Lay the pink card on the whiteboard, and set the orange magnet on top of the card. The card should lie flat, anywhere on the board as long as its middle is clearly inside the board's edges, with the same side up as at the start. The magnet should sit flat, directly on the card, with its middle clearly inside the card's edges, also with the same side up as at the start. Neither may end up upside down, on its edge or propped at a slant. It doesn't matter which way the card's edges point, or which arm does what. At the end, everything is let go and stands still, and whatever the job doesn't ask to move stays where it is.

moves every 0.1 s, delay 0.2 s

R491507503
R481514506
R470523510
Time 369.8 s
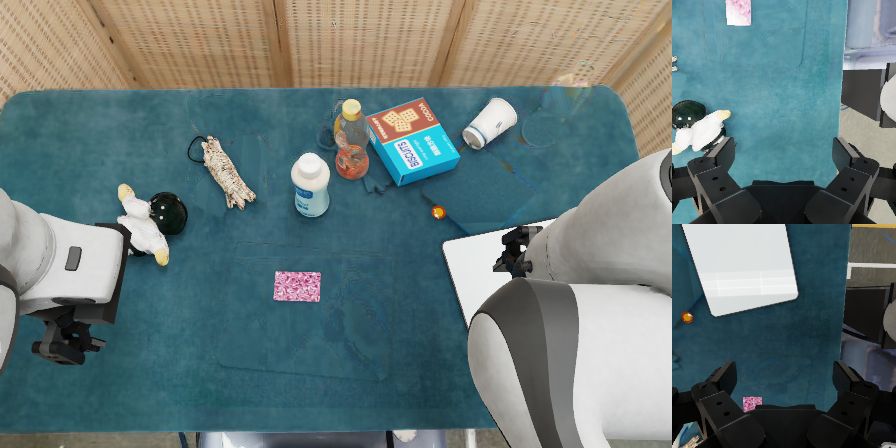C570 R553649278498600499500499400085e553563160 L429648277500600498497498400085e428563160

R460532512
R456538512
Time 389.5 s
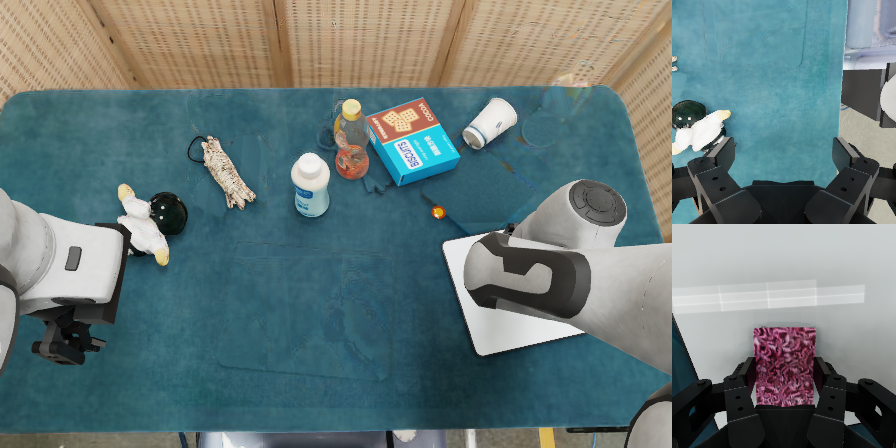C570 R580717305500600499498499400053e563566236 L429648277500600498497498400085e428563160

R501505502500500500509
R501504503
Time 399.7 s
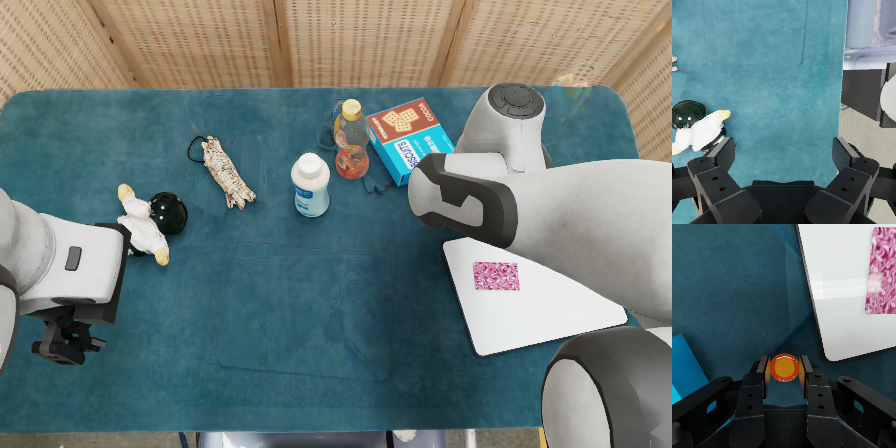C570 R559708334502600498496498400027e556572245 L429648277500600498497498400085e428563160

R521491465502499502490
R521495467503499502490
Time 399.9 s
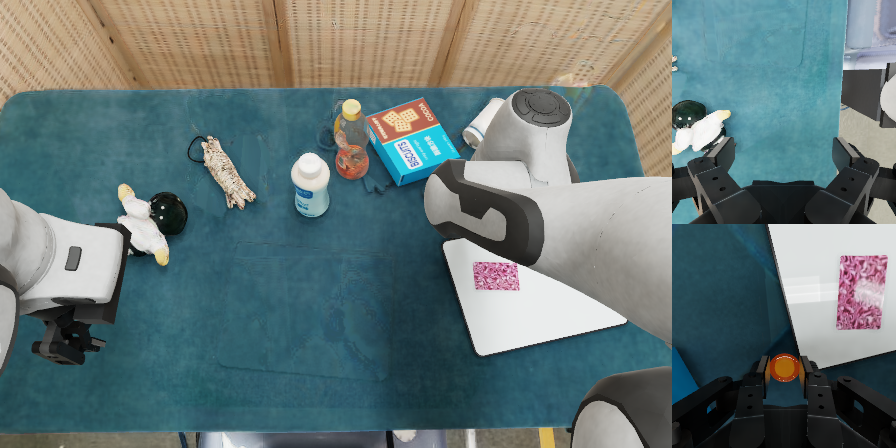C570 R563704329502600497496497400027e557568240 L429648277500600498497498400085e428563160

R525498466504499502490
R520497474505499501490
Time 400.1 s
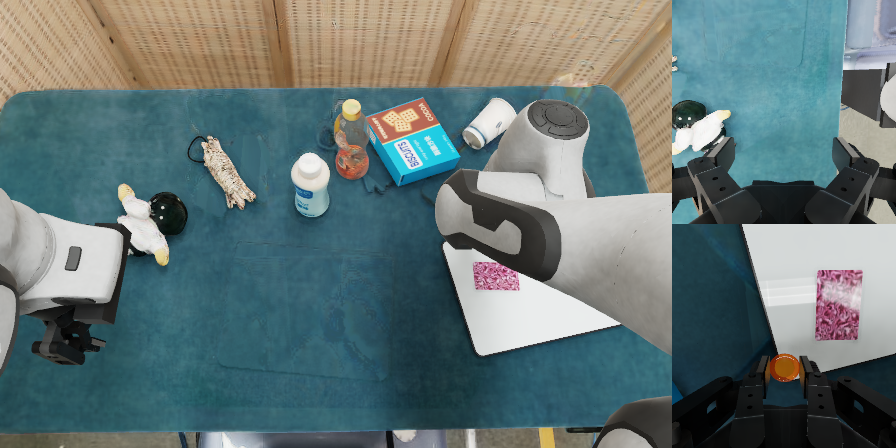C570 R567703322502600496496496400027e558566235 L429648277500600498497498400085e428563160

R521503474505499501490
R518507477505499501490
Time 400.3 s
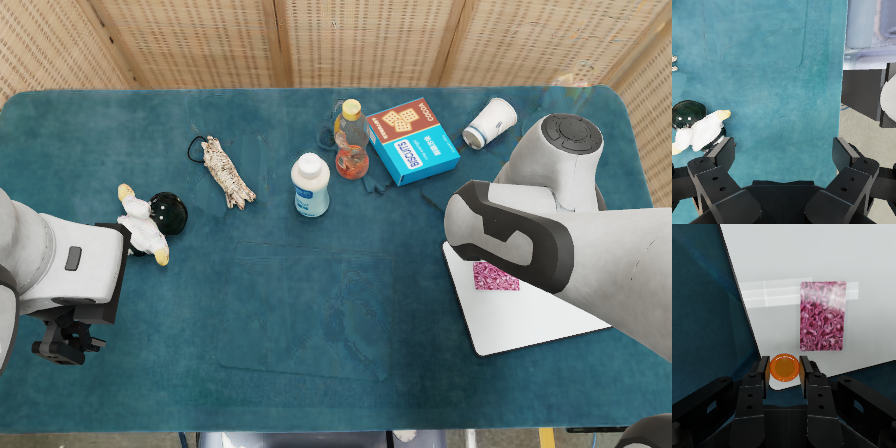C570 R570704317501600495496495400027e559564233 L429648277500600498497498400085e428563160

R517510478505498501490
R516510481504499501490
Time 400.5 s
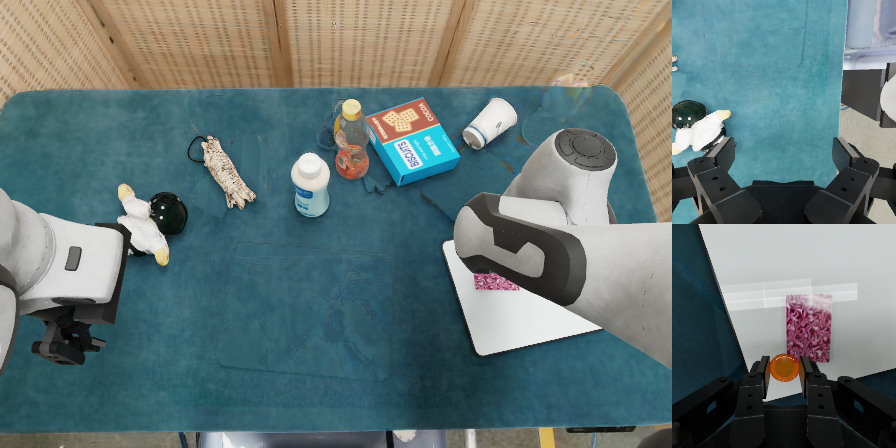C570 R573706313501600495496495400027e559564231 L429648277500600498497498400085e428563160

R512506487504499501490
R508506495504499501490
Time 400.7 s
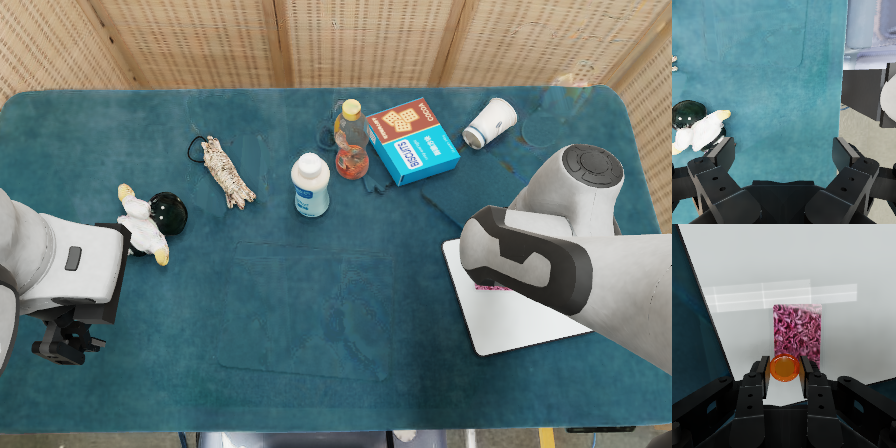C570 R576708309501600495496495400027e560563231 L429648277500600498497498400085e428563160

R504507500505499501490
R502509503505499501490
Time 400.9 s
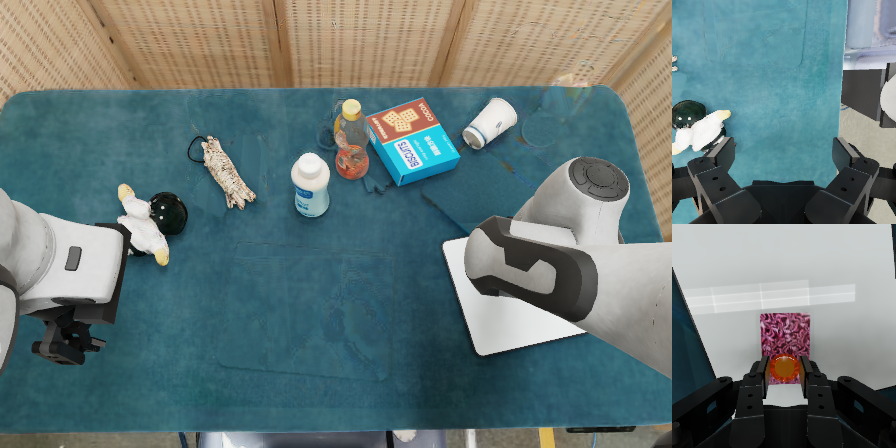C570 R578710306501600495496495400027e561563231 L429648277500600498497498400085e428563160

R502511504505499501490
R503512505504499501490
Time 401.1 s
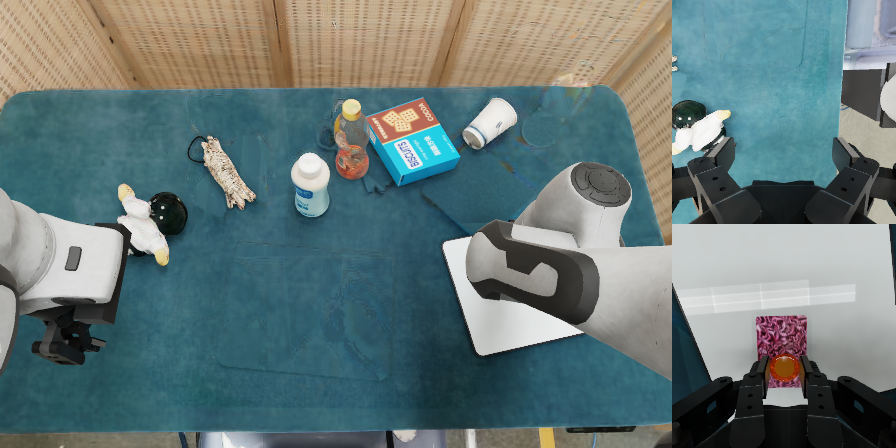C570 R578711305501600496496496400027e561563231 L429648277500600498497498400085e428563160

R504513505504499501490
R504513506504499501490
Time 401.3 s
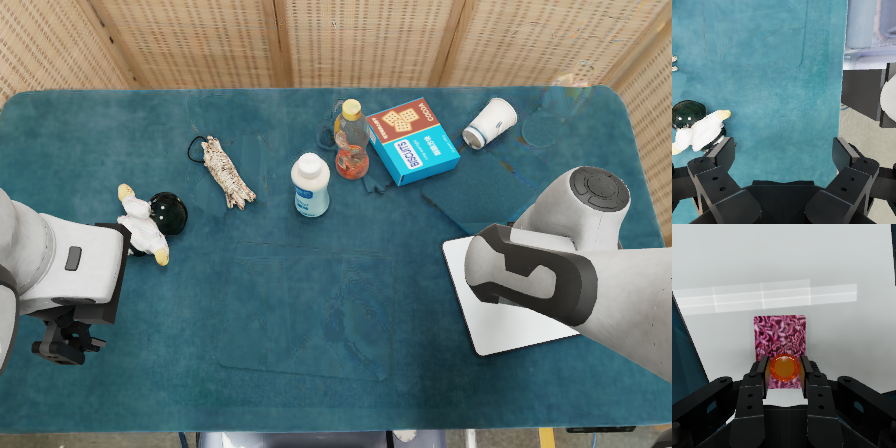C570 R578712305501600496496496400027e561564231 L429648277500600498497498400085e428563160

R504512506504499501490
R504509506504499500490
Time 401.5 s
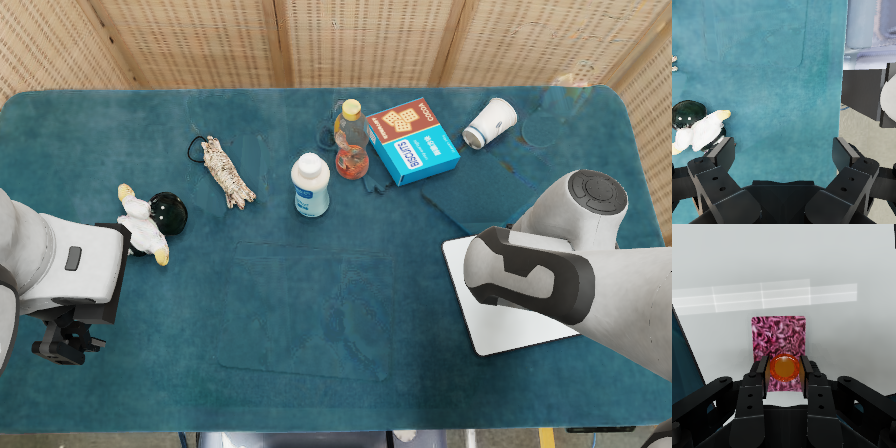C570 R578713304501600496496496400027e561564232 L429648277500600498497498400085e428563160

R503506507504499500490
R503503507504499500490
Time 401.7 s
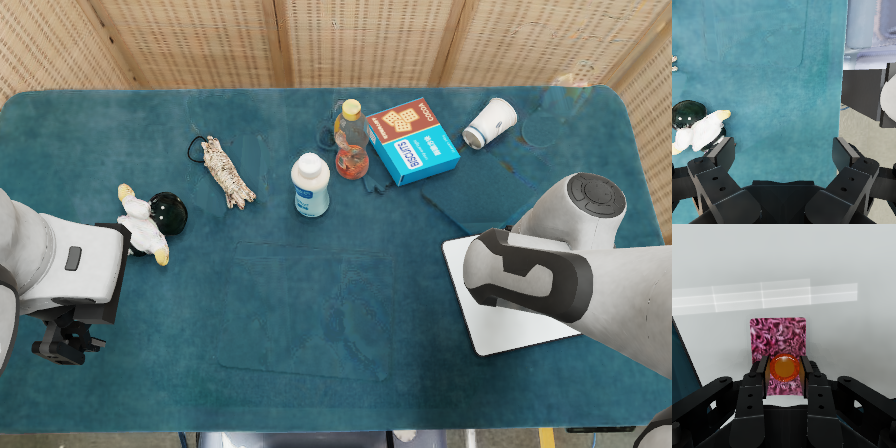C570 R578714304500600496496496400027e562565233 L429648277500600498497498400085e428563160

R503502507504499500490
R503501507504499500490
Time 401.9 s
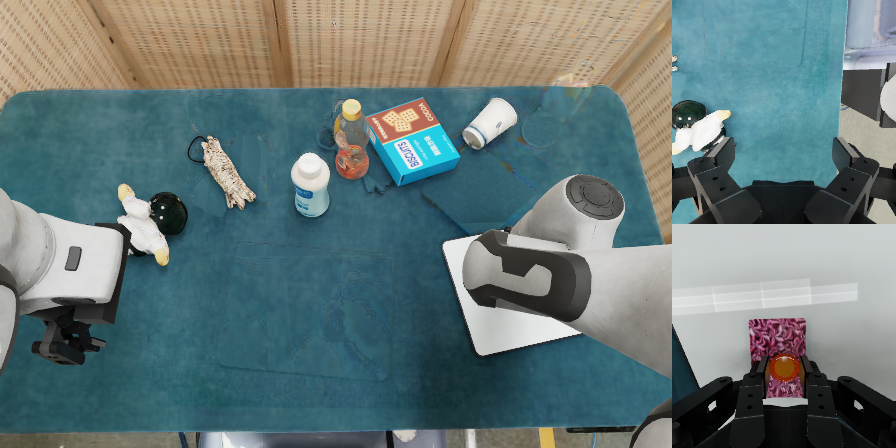C570 R578715304500600496496496400027e562565234 L429648277500600498497498400085e428563160

R503501507503499500490
R502502505
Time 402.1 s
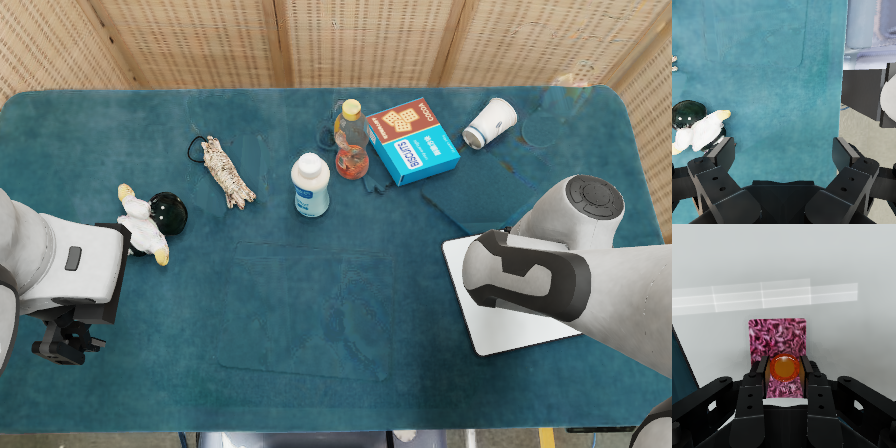C570 R578715304500600497496497400027e562565234 L429648277500600498497498400085e428563160

R501502503
R500502503
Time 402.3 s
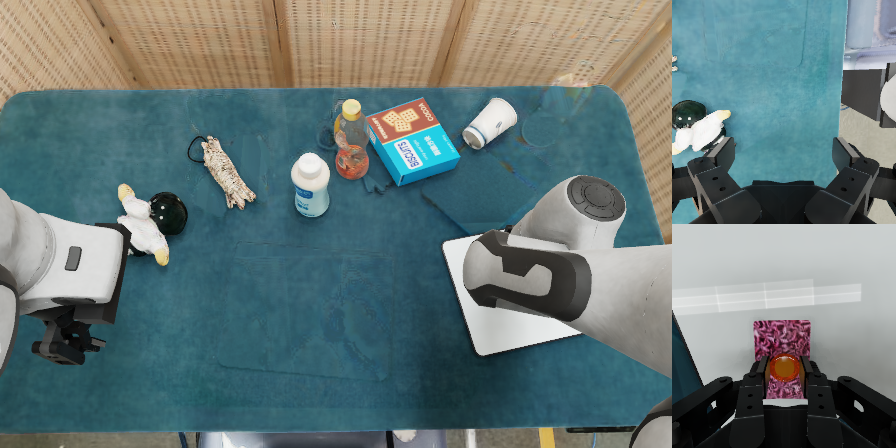C570 R579715305501600498497498400027e562565234 L429648277500600498497498400085e428563160

R499501502
hold
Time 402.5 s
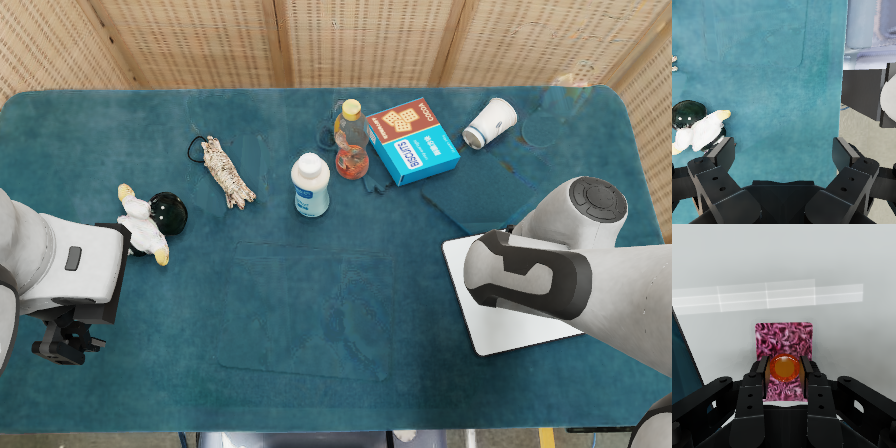C570 R579716305500600499497499400027e562566235 L429648277500600498497498400085e428563160

R499499502
R499499502
